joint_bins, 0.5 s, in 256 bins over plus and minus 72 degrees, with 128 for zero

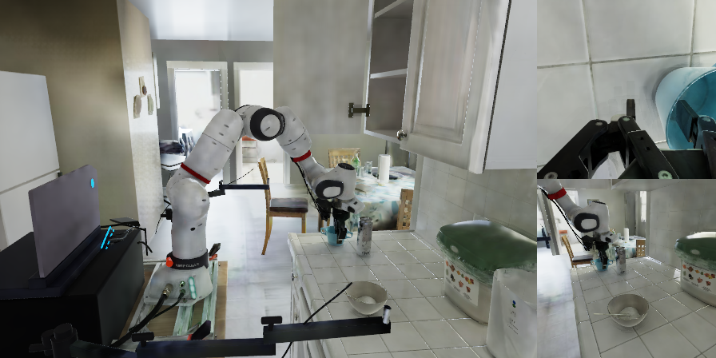R joints 18 33 4 -110 18 148 11, 598 265 47, 2 22 -97, 9 97 22, 40. Camera 130 -1042 646, 12 96 -24, 99 -12 0

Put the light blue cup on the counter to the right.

128 128 128 128 128 128 128 122
